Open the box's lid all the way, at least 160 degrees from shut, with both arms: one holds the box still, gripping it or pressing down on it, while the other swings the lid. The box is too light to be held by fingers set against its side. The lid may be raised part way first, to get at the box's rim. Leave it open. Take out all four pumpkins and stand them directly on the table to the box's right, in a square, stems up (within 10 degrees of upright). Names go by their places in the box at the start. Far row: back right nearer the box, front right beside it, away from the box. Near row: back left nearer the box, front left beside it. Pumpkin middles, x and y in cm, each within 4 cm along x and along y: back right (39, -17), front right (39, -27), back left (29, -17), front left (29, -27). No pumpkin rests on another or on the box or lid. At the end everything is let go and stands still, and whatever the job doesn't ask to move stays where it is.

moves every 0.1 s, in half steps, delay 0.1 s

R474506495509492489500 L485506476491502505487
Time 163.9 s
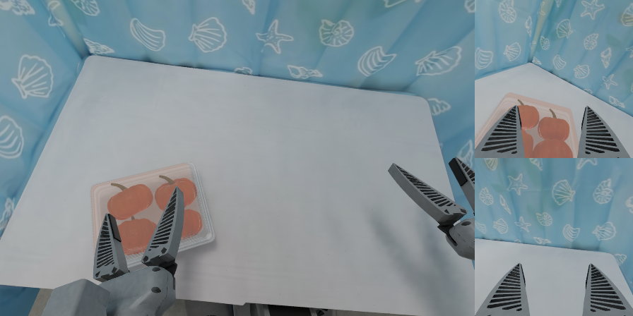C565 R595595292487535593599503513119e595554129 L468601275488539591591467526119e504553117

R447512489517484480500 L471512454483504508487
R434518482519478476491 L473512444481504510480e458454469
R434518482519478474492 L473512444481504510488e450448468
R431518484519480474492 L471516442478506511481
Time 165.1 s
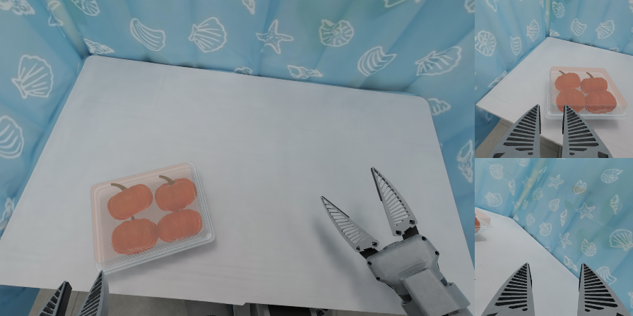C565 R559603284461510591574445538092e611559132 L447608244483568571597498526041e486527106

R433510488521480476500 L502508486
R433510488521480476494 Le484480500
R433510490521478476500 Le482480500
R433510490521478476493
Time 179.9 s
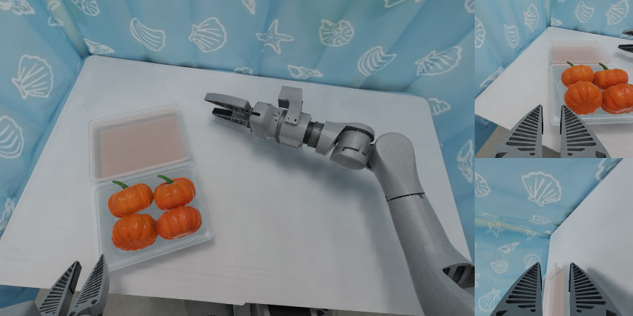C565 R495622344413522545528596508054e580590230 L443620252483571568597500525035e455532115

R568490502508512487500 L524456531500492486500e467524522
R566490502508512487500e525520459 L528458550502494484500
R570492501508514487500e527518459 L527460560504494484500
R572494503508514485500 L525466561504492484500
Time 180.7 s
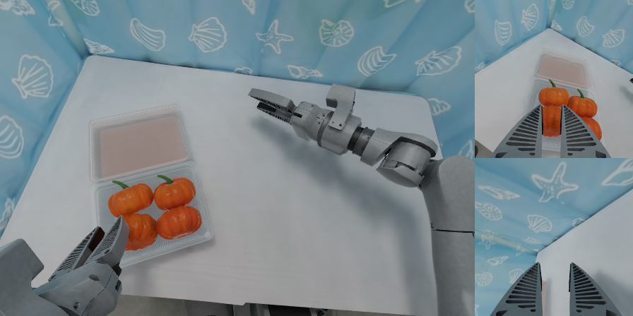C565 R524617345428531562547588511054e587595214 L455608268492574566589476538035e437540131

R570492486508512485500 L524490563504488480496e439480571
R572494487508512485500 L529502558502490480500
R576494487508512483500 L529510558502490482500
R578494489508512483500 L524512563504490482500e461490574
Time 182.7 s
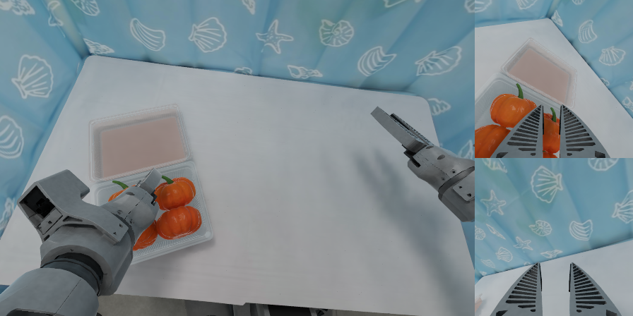C565 R590600323475529592589544510054e607588163 L466613291502573568572452550031e418531162

R545466461514508484500 Le495476507
R536472466512508485500 L501506494
R529476473507506489500
R514486486505502495500
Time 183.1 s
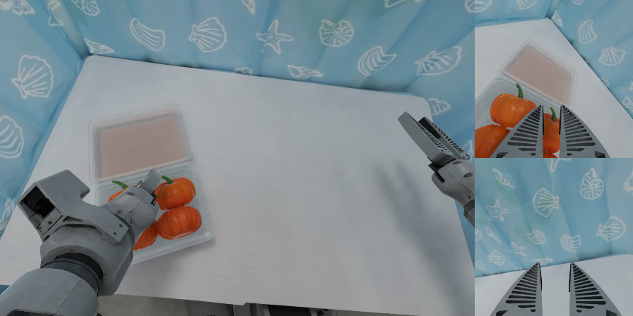C565 R599593316483523596594533509054e608580151 L466613291502573568572452550031e418529163

R515486490505504495500
R518484488507504493500
R516484488505504495500 Le497484506
R511488489504502497500 Le497484506
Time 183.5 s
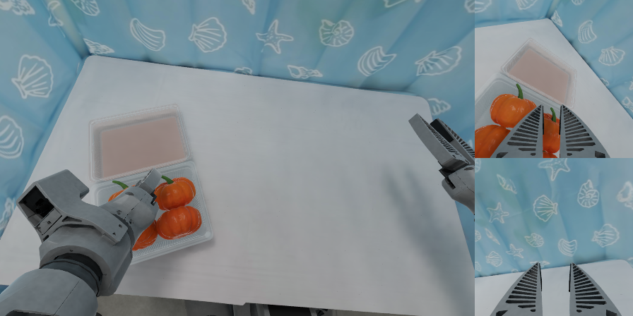C565 R602591314486521597595529508054e608577147 L465612291502573568572452550031e418528163

R511488493505502495500 L502506496
R511492493503502494500
R509492493502502496500
R509490495 L500496504
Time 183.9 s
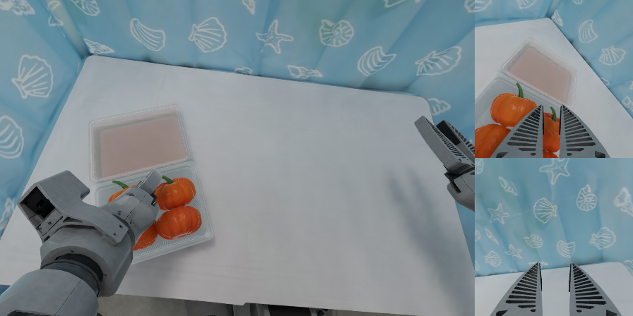C565 R604590312487520597596527507054e607574144 L466613290502573568572452550031e417527164

R509488495504502497500 L500498502
R508488497504502497500
R504494499
hold
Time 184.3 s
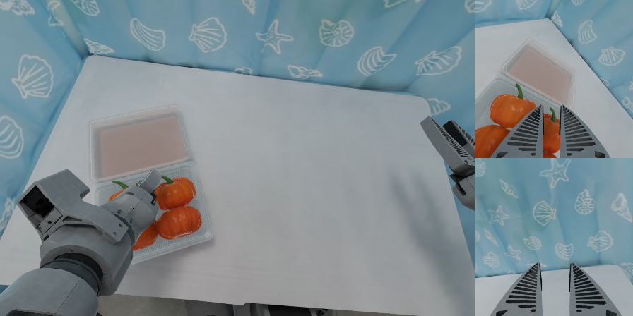C565 R605588311488518598597525507054e607573143 L466613291502573568572452550031e417526164

hold
hold
hold
hold
hold
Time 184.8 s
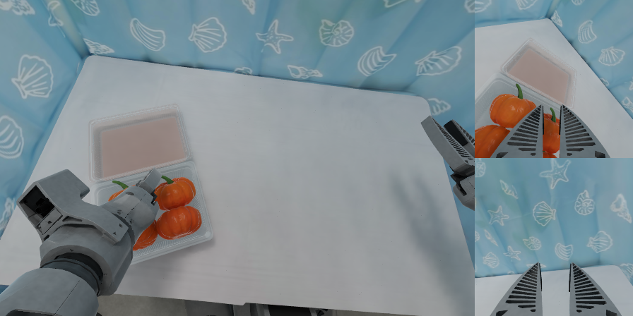C565 R605588311488518598597525507054e607573143 L466613291502573568572452550031e417526165

hold
L502518516
L506538533
L506528535
L505512527
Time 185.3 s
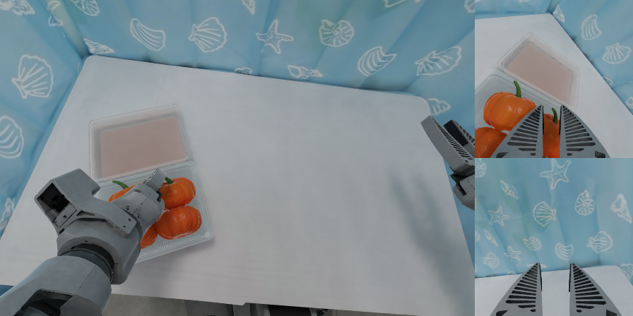C565 R605588311488518598597525507054e607573143 L467618293502574567571452551031e416526170

L504508517e500510516
L503508512e499516508
L500500516
L500502514
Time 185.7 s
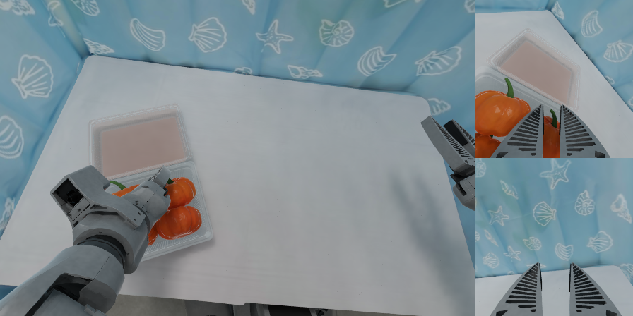C565 R605588311488518598597525507054e607573143 L468622296502574568572452550031e416527175

L501500510502502500476
L499498506502502500476e500508496
L500498500500500500492
hold
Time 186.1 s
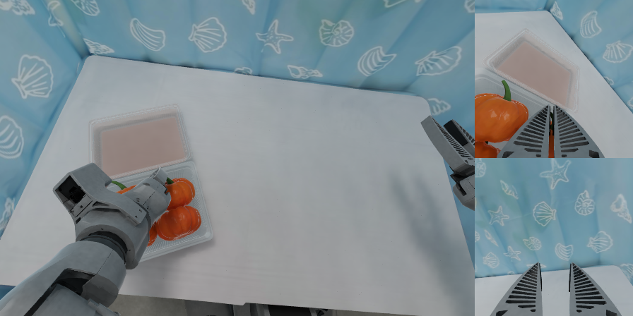C565 R605588311488518598597525507054e607573143 L468622297502573568572451550005e416527176

hold
hold
hold
hold
L500490500
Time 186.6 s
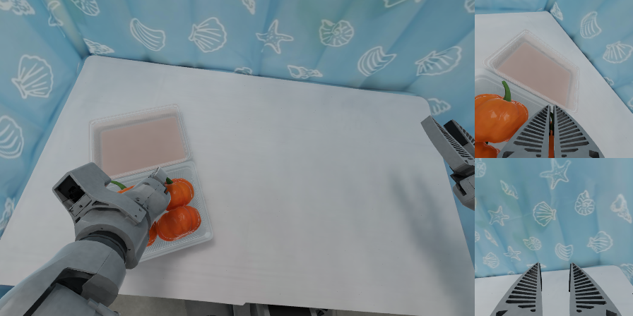C565 R605588311488518598597525507054e607573143 L468622297502573568572451550005e416528176

L500478500
L500456500
L500444500e504512468
L502436498e504510470
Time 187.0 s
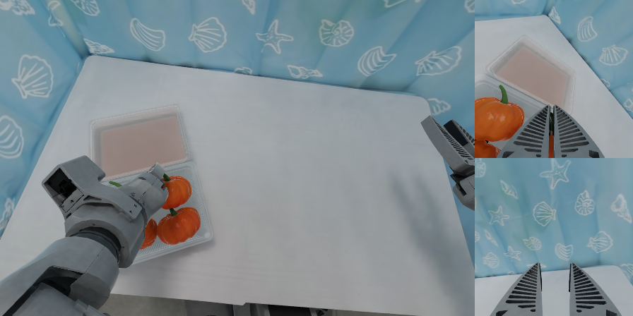C565 R605588311488518598597525507054e607573143 L468616297502573568572452550005e416528173

L500424504
L500456502
L502488502
hold
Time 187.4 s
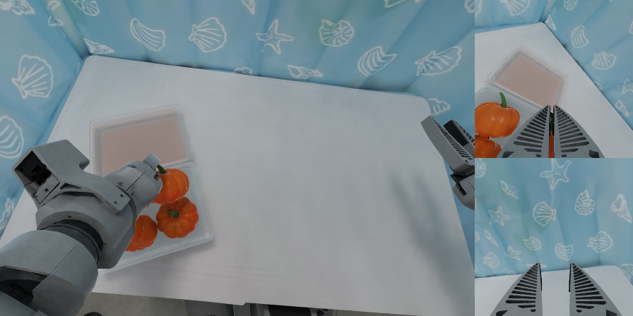C565 R605588311488518598597525507054e607573143 L468605297502573568572451550005e416529169

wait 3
L524496515510508499500
L551494530523518497500
L560494536525522495500
L556498533523522497500
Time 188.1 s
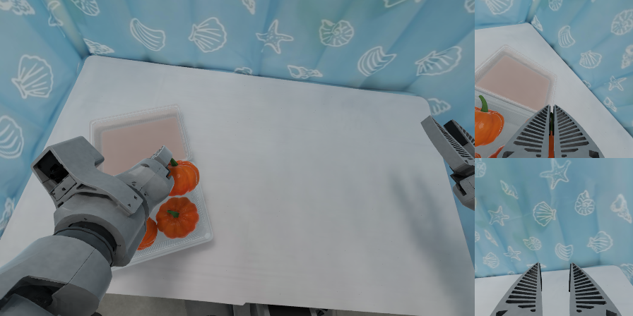C565 R605588311488518598597525507054e607573143 L475604302509566575575446538005e417530170

L556496535525522497500
L558494537525522497500e502528516
L555492541527520497500e502536520
L552480551529520495500
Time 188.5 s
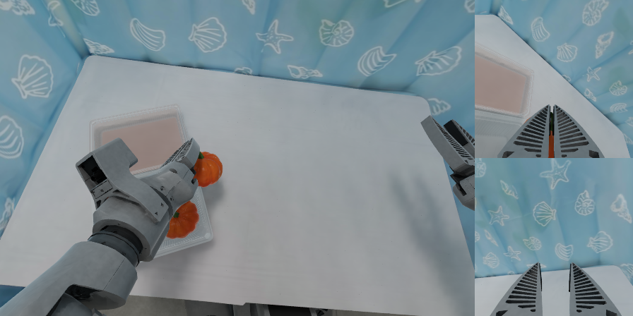C565 R605588311488518598597525507054e607573143 L488605307524553582577439517005e417534173

L550480550525518497500
L550484550520514500500e506554535
L552478555520512500500e515580522
L555470559523512497500
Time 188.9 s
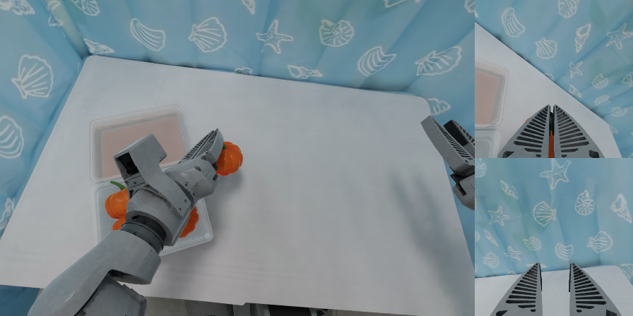C565 R605588311488518598597525507054e607573143 L500606314535541584577436499005e417542180

L553474557523512497500
L554482553521512496500
L554486551518512498500
L554488549516512498500
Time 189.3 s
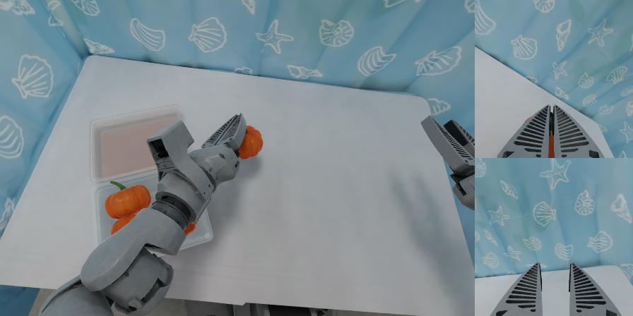C565 R605588311488518598597525507054e607573143 L512605323544529585575436484005e422556186

L556490549517514496500
L557494547519514496500
L555498547514510498500e542556537
L555500547510506499500
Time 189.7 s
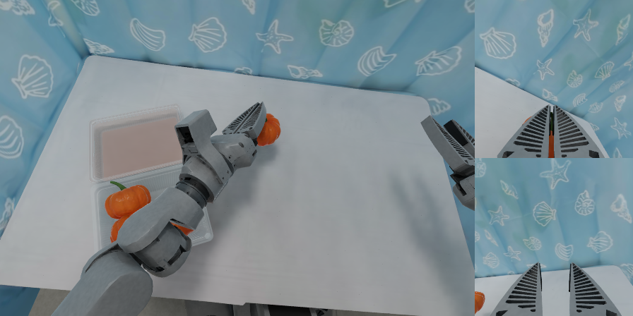C565 R605588311488518598597525507054e607573143 L524605331552519583572437470005e428567194

L559504544508506499500
L559504546506506499500
L557506547506504499500
L557506545506504499500
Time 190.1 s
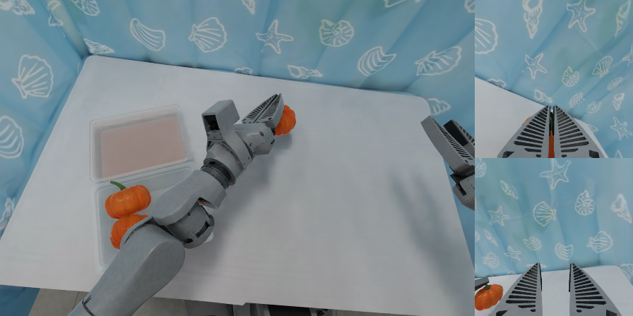C565 R605588311488518598597525507054e607573143 L535608340556516582570438464005e437576202

L549514540506504497500
L540518535506504499500
L524514521
L511516511e523514507
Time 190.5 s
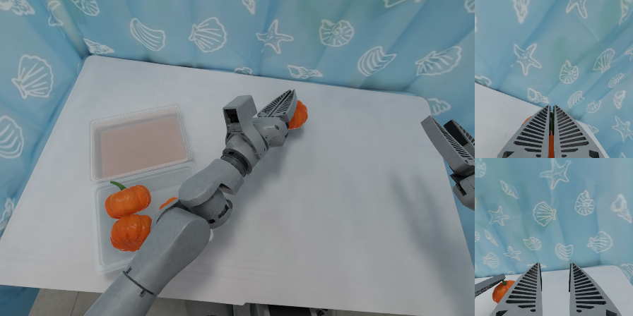C565 R605588311488518598597525507054e607573143 L545612346558513581568439460005e445581210

L507526507504500499500e522516501
L508534501
L506528501
L506520501
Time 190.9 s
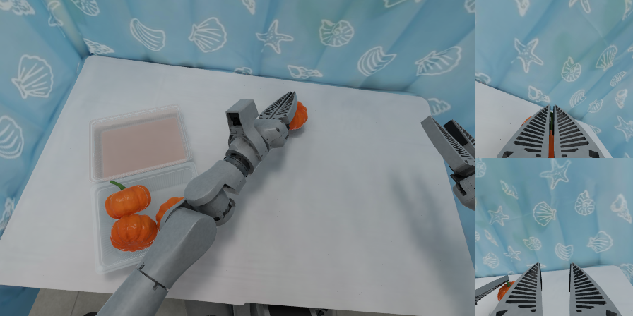C565 R605588311488518598597525507054e607573143 L546616348558511581568439459005e448583211

L506514501502502500500
L502506500502502500515
L500502500500502500515
L502500500500502500510
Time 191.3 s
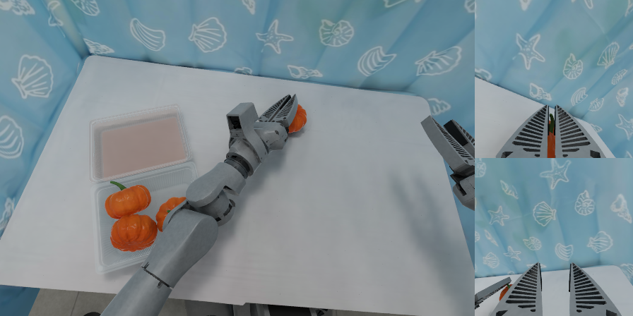C565 R605588311488518598597525507054e607573143 L546618348558510581568439459014e449583212

hold
hold
hold
hold
L496492503500500500520
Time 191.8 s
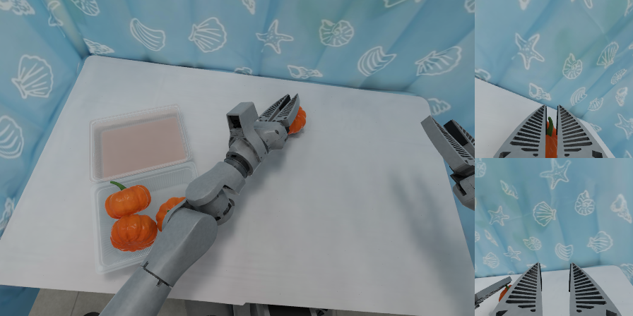C565 R605588311488518598597525507054e607573143 L547618348559510580567439458019e449583212

L491482509500500500520
L491486507500500502511
L496496503
hold
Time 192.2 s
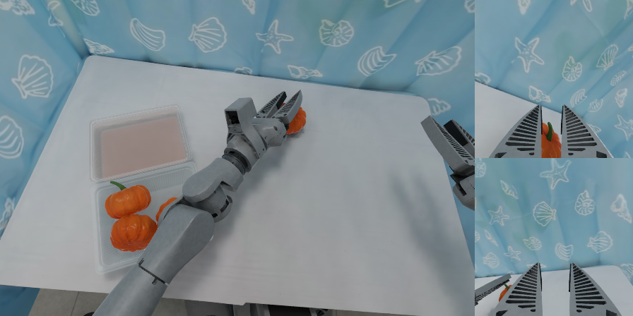C565 R605588311488518598597525507054e607573143 L546616349559511580568439458038e448582212

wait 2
L479482493
L458464485
L450476464498494502500
L454494448495488505500
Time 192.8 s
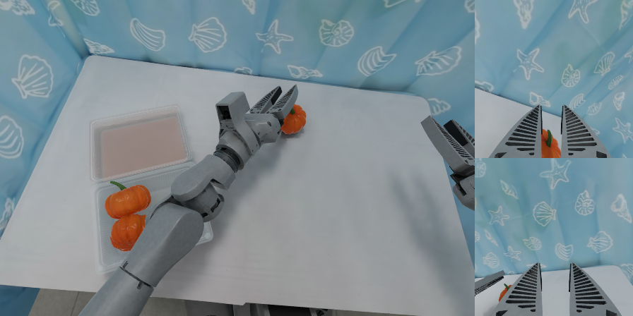C565 R605588311488518598597525507054e607573143 L540611348558510581568440459038e444580209

L457502438493486507500
L457500436493486507500
L458502434493486505500
L458504434495486505500e481490427
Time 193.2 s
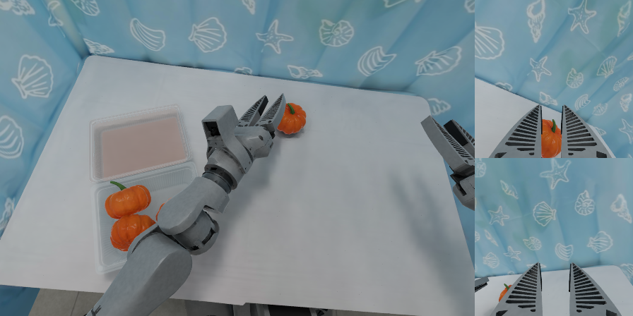C565 R605588311488518598597525507054e607573143 L530609337549516586575442468038e437577197

L457504436493486507500e485488428
L460508433493486507500
L462510433493486507500
L458508434493486507500
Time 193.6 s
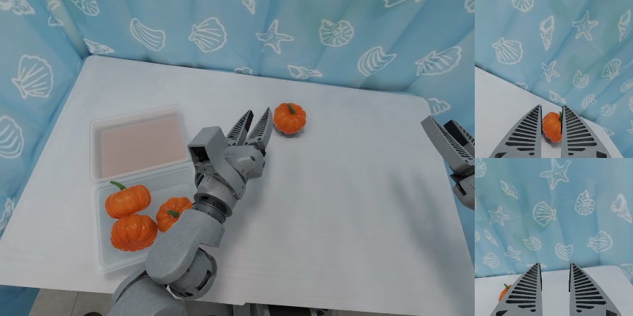C565 R605588311488518598597525507054e607573143 L521608326539521590580445478038e433574185

L458506434493486507500
L458508434493486505500
L460510435493486505500
L457510436493486507500
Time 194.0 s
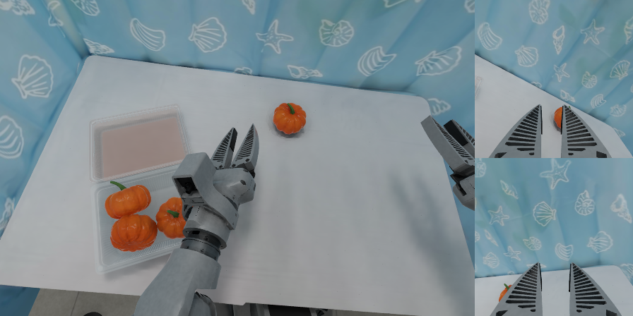C565 R605588311488518598597525507054e607573143 L512608315528526593585448489038e430568174

L457508436493486507496e499476443
L460508435493484507500e503478442
L460516433493484505500
L457510436493486505500
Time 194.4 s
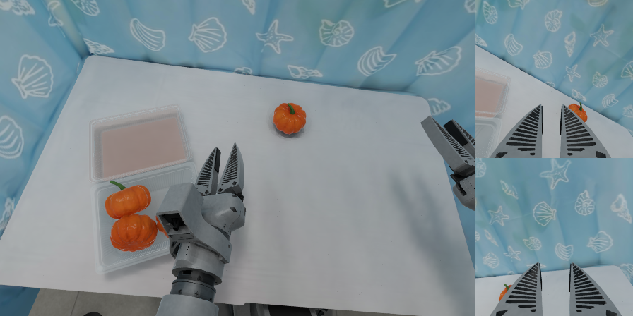C565 R605588311488518598597525507054e607573143 L502608303516530594588453500034e429563164

L457512436493486505500
L460510435493486505500
L457512436493484505500
L458514434493484507500e513478445
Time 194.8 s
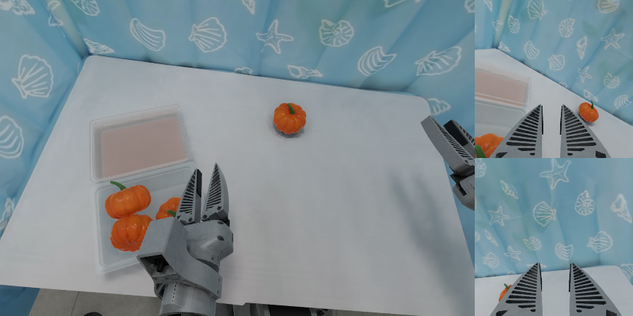C565 R605588311488518598597525507054e607573143 L493609292505534594590457511034e429557156

L455514436493484507500e517476442
L455516436493484505500
L473512460496490501500
L476510465496492501500
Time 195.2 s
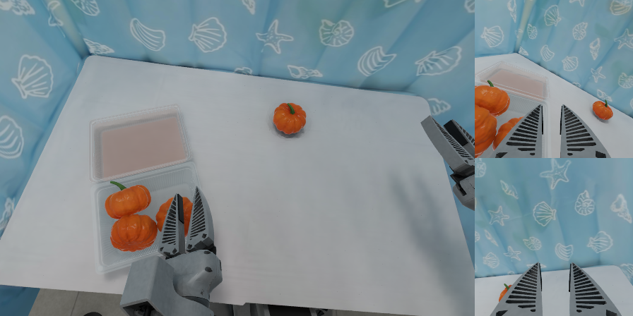C565 R605588311488518598597525507054e607573143 L485611281494537593590462521034e431552147

L470506462498490504500
L473510460496490503500e524486453
L483508476496494501500e523492461
L487508478498496502500
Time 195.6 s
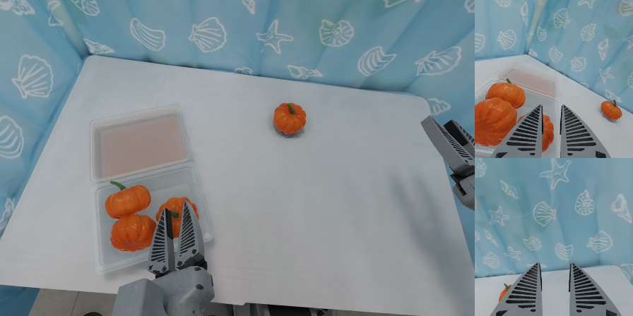C565 R605588311488518598597525507054e607573143 L480612275488539591589464527034e433550141

L489504478500496502500
L487506478498496502500
L488504482498496502500
L490502487e519496474
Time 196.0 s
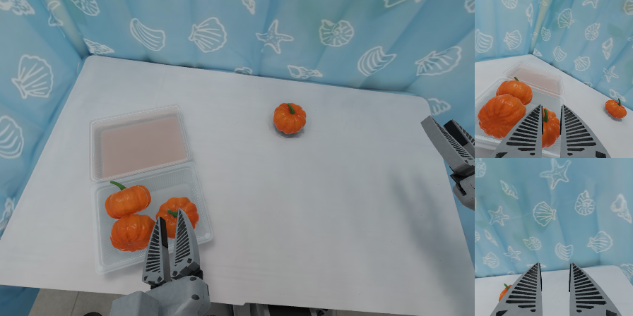C565 R605588311488518598597525507054e607573143 L478613271485539591589466530034e435548138

L491502489500496502500e522498472
L492504487
L493504489
L491502489498498500500
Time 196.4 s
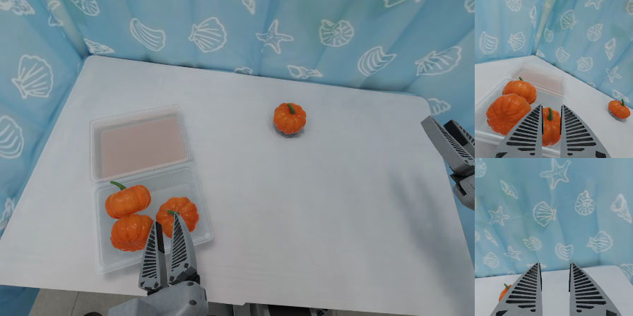C565 R605588311488518598597525507054e607573143 L476613270483540590589467532034e438548134

L495500491
L499502494e514500486
L499502496e514504488
hold
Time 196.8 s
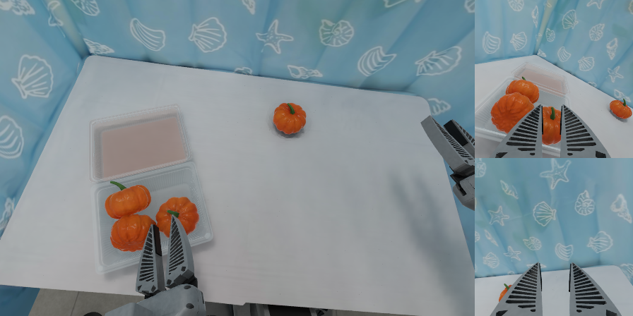C565 R605588311488518598597525507054e607573143 L475614268482540590588467533034e438547133

hold
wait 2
L501508524499498510500
L500520548496498518500
L496516552498500514500
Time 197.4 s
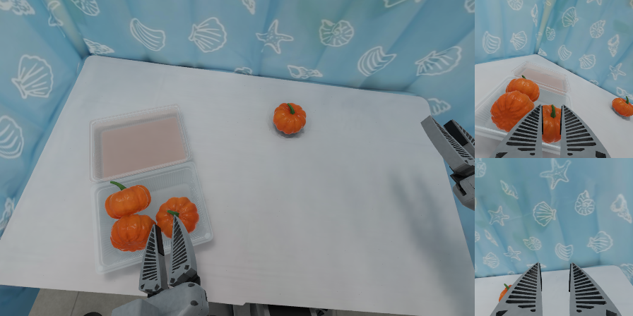C565 R605588311488518598597525507054e607573143 L476616270480541589590471534034e440550133

L495510540501500506500e528542503
L495516528e531532492
L493518523
L494510513500500500472
